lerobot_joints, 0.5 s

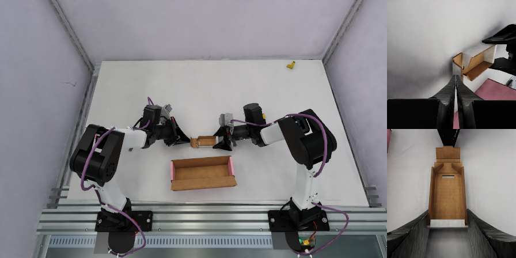R joints 22 114 46 27 -62 -37, 308 -29 18, 0 95 -31, 100 0 0, 45. L joints -18 101 42 12 33 -42, 315 84 27, 37 -70 -61, 1 -65 76, 0. Camera -167 21 946, 50 4 -87, 0 -100 -4
{"right_j1.pos": 22.3, "right_j2.pos": 113.6, "right_j3.pos": 46.3, "right_j4.pos": 27.2, "right_j5.pos": -62.2, "right_j6.pos": -36.7, "right_grip.pos": 52, "left_j1.pos": -18.3, "left_j2.pos": 100.9, "left_j3.pos": 42.1, "left_j4.pos": 11.7, "left_j5.pos": 32.7, "left_j6.pos": -41.8, "left_grip.pos": 0}

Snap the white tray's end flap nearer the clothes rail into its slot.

{"right_j1.pos": 21.9, "right_j2.pos": 113.6, "right_j3.pos": 46.8, "right_j4.pos": 26.6, "right_j5.pos": -62.1, "right_j6.pos": -36.6, "right_grip.pos": 45, "left_j1.pos": -18.8, "left_j2.pos": 102.8, "left_j3.pos": 41.5, "left_j4.pos": 14.1, "left_j5.pos": 32.6, "left_j6.pos": -42.5, "left_grip.pos": 0}
